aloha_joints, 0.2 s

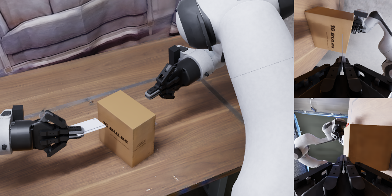R joints 2 44 -31 -102 68 61 -114, 503 -231 171, -22 97 -12, 7 -10 -99, 1. L joints 8 32 -9 -122 -72 94 7, 465 5 151, -23 -96 -12, 16 -16 97, 3. Camera -221 134 806, 70 -34 -63, -43 -90 0
[0.146, 0.557, -0.153, -2.121, -1.256, 1.638, 0.116, 0.03, 0.033, 0.773, -0.541, -1.777, 1.192, 1.060, -1.986, 0.01]

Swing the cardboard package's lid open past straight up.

[0.145, 0.500, -0.162, -2.177, -1.320, 1.687, 0.152, 0.01, -0.014, 0.869, -0.493, -1.658, 1.211, 0.981, -1.931, 0.00]
